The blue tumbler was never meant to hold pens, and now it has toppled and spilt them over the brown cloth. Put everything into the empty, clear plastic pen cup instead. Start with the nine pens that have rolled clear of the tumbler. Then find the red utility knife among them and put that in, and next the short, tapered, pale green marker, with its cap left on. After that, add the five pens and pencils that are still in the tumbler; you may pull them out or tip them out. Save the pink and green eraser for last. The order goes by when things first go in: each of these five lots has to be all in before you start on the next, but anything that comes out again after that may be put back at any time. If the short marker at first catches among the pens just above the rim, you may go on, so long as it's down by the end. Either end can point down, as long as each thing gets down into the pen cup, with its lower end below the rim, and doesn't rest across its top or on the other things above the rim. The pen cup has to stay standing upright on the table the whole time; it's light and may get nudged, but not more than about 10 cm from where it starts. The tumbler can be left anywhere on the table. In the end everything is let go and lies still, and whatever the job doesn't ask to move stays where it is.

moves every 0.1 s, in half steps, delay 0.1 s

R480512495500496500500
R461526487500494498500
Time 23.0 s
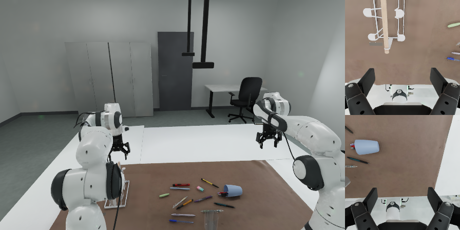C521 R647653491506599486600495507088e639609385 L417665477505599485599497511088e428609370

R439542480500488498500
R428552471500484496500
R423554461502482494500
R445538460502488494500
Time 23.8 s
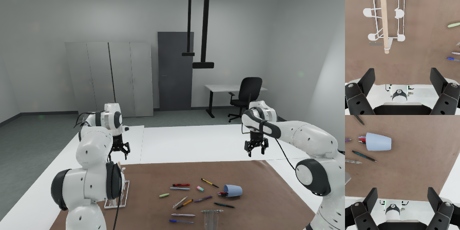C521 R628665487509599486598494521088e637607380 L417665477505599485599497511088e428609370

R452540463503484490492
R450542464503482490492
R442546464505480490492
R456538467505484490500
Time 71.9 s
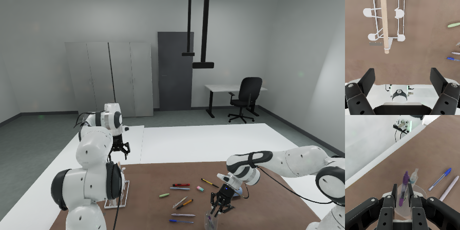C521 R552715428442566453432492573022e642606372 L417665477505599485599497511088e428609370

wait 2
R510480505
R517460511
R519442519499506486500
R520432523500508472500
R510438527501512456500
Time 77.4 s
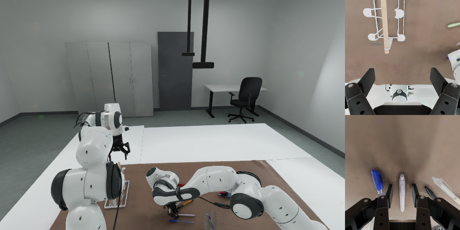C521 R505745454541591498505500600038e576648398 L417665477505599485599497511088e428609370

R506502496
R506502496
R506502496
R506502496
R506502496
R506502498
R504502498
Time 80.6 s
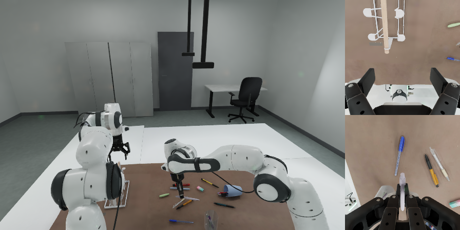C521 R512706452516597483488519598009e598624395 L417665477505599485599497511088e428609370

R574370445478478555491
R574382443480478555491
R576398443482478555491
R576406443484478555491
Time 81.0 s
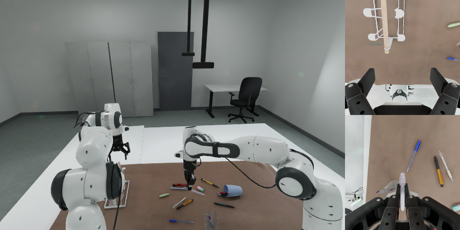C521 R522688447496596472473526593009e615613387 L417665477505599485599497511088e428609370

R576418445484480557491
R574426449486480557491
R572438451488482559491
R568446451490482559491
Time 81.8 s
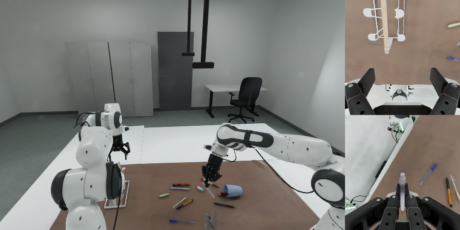C521 R543676438459579454445519581009e637606371 L417665477505599485599497511088e428609370

R530478466497490548491
R522482469497492544491
R514480473499492542491
R512482477499494542491
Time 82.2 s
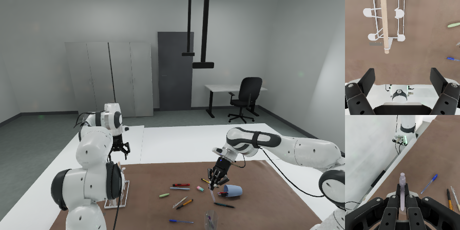C521 R548678435447568449438510578009e642606368 L417665477505599485599497511088e428609370

R511478481500496536491
R509478485500498530491
R507476484500498528491
R505476486502498528491
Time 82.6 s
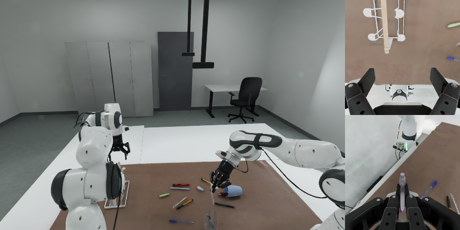C521 R549680434441560447435504576009e643606368 L417665477505599485599497511088e428609370

R505478486502498526491
R503474490502498522491
R501470492503500518491
R498466494501500516491
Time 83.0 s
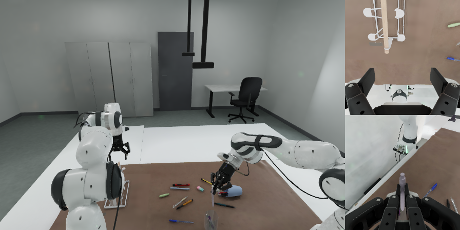C521 R550682433438557445434501575009e643606368 L417665477505599485599497511088e428609370

R498464494501502516491
R498464494501502516491
R500464494503500514491
R502470494503500512491
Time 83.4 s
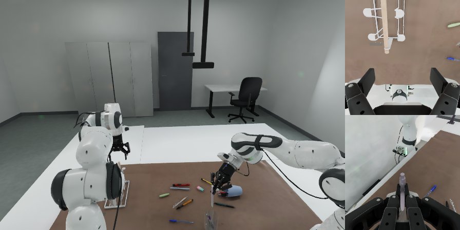C521 R549681432437555445434499575009e644606368 L417665477505599485599497511088e428609370

R504478494501500508491
R502488494
R500496496
hold
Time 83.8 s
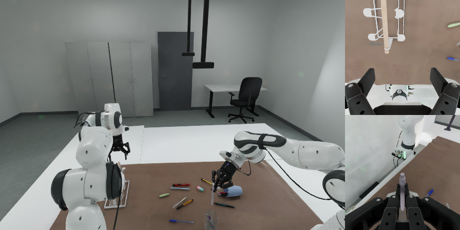C521 R550677432434552446434495575009e645606366 L417665477505599485599497511088e428609370

R498504502
R498504502
R498504504
R498504504
R496504504
R496504504
R498504504
R498504504
R498504504
R498504504
R498502504
R498502504
R498500504
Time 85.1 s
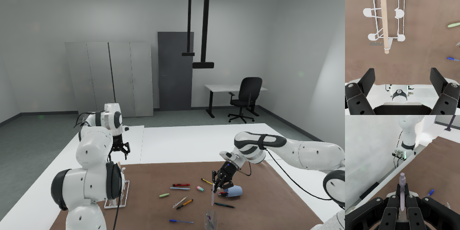C521 R550678431434552446434496575009e645606366 L417665477505599485599497511088e428609370

R498498504
R498498504
R498496504
R498518504
R496538504
R498568502
R498590500
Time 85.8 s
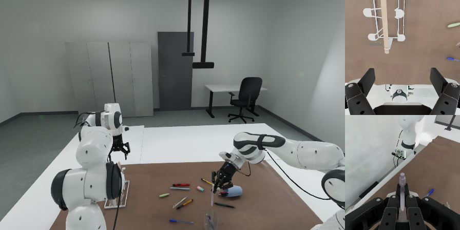C521 R550680432435553446434495575009e644606367 L417665477505599485599497511088e428609370

R500588496
R499592490
R497592488
R495580486
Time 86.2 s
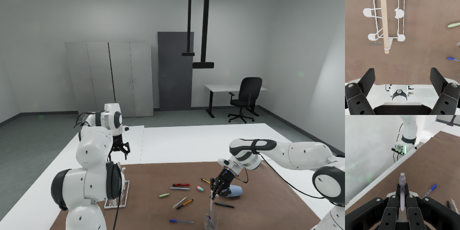C521 R549693433435553445434496575009e640606372 L417665477505599485599497511088e428609370

R495576484
R495566484
R497558484
R497550486
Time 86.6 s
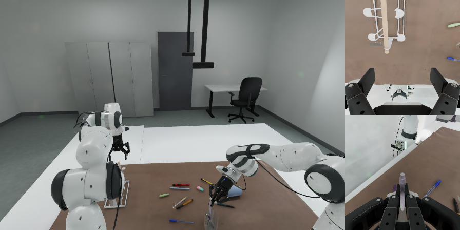C521 R548704432435553445434496575009e637606376 L417665477505599485599497511088e428609370

R497542486
R499532488
R499526488
R499524488
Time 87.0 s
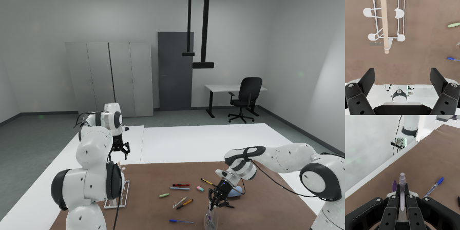C521 R548709431435552445434496575009e635607378 L417665477505599485599497511088e428609370

R499524488
R501524488
R501526488
R501520488
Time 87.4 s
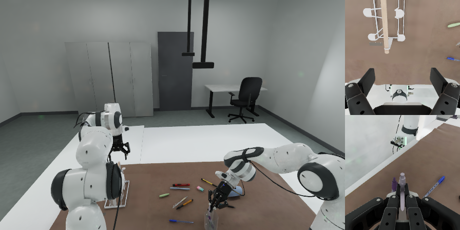C521 R547712431435552445434496575009e634607379 L417665477505599485599497511088e428609370

R501514488500502500514
R501510488500502500512
R501506488502502500512
R501506488
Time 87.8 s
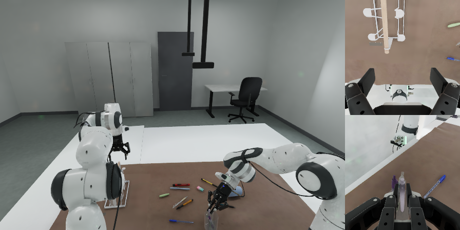C521 R547714431435552445434496575019e633607380 L417665477505599485599497511088e428609370

R501504488
R501502488
R501498490
R503496492
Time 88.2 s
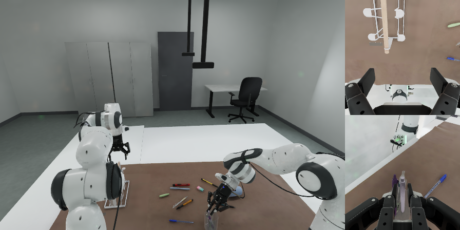C521 R547715431435553446434496575021e633607380 L417665477505599485599497511088e428609370

R502492496
R502490496
R502492498
R502494500
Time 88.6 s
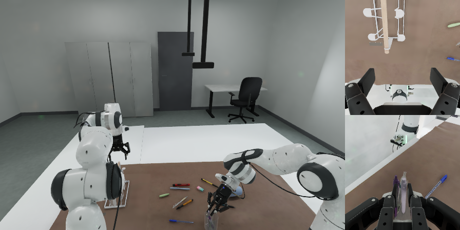C521 R547715430434553446434495575021e633607379 L417665477505599485599497511088e428609370

hold
hold
hold
hold
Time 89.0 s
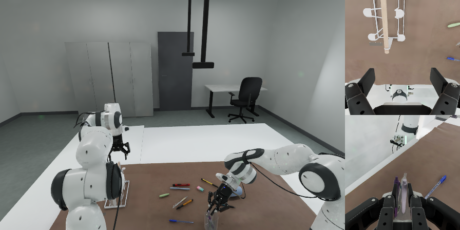C521 R547714430434553446435495575021e634607378 L417665477505599485599497511088e428609370

hold
R509482509
R519464517
R522448524499502486500
R522434526500504472500
R512438523501504456500
R501446518504506448500
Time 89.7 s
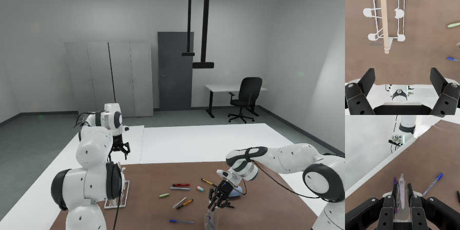C521 R549709433435556448437499578021e636607376 L417665477505599485599497511088e428609370

R483464515506508444500
R469478518508510442500
R457492519508510442500
R448498522508512444500
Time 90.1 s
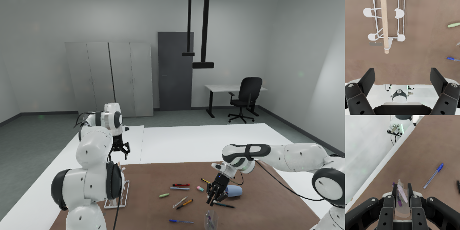C521 R546702434448571453443513581021e638606371 L417665477505599485599497511088e428609370

R440508526510512445507
R434518532510514445507
R425530537512514445511
R419538539512516445505
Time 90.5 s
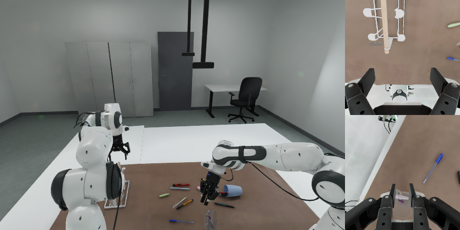C521 R538700433464584460455522587028e634606372 L417665477505599485599497511088e428609370

R415548540512516445508
R411552542514516445505
R411558544516516447508
R411562544516518447505
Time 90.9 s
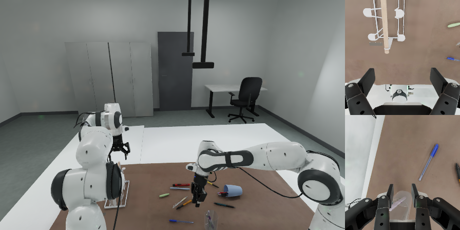C521 R527705435483593468470526592036e624609379 L417665477505599485599497511088e428609370

R415568542516518447506
R419570543518520447500
R423574543520520449500
R425578543522520449500
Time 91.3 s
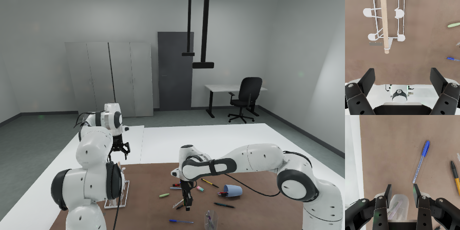C521 R516713437503597477486523596042e609615387 L417665477505599485599497511088e428609370

R433580541524520450500
R439582542526520450500
R447584542527520452500
R455584545529520452500
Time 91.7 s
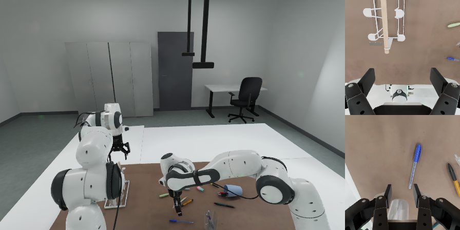C521 R507723438523596486501515599042e594626393 L417665477505599485599497511088e428609370

R467584542525516462500
R475576540518510473500
R485566537513506481500
R496552536511504487500
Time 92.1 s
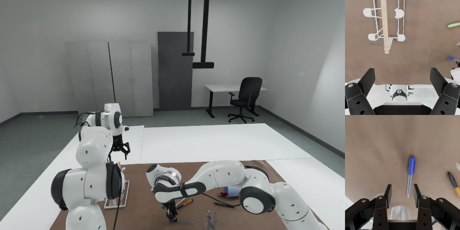C521 R502735439537593492509505599042e581638395 L417665477505599485599497511088e428609370

R500538534509504489500
R502530530507502490500
R502528526507502490500
R502530526507500490500
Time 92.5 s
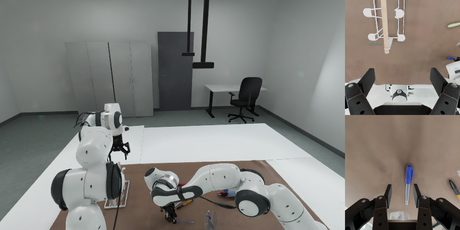C521 R502740441539592493511503599042e578643396 L417665477505599485599497511088e428609370

R502526524507500492500
R502528524507500492500
R502530524507500492500
R500530526506500494500
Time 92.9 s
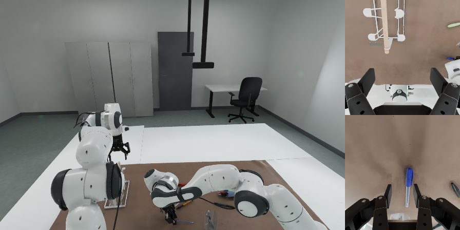C521 R502742441540591492512503599042e578644396 L417665477505599485599497511088e428609370

R500526526506500494500
R498522526506500494500
R500520526506500494500
R498518528508500495500
